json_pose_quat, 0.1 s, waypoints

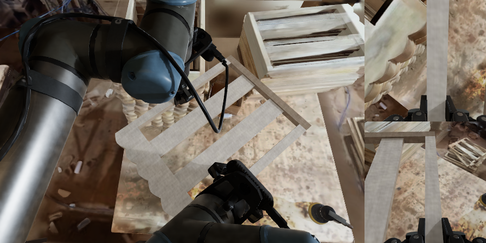R 277 81 342, 48 -56 -68, -76 -65 0, 23. L 488 258 339, 0 0 -100, -76 -65 0, 23. Camera 190 222 835, 41 2 -91, 4 -100 -1
{"right": {"position": [0.277, 0.081, 0.342], "rotation": [0.167, 0.833, -0.382, 0.363], "gripper": 0.023}, "left": {"position": [0.488, 0.258, 0.339], "rotation": [0.002, -0.908, 0.420, -0.001], "gripper": 0.023}}

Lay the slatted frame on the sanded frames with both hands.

{"right": {"position": [0.306, 0.084, 0.344], "rotation": [0.157, 0.843, -0.361, 0.367], "gripper": 0.000}, "left": {"position": [0.507, 0.272, 0.342], "rotation": [0.001, -0.919, 0.394, 0.000], "gripper": 0.000}}
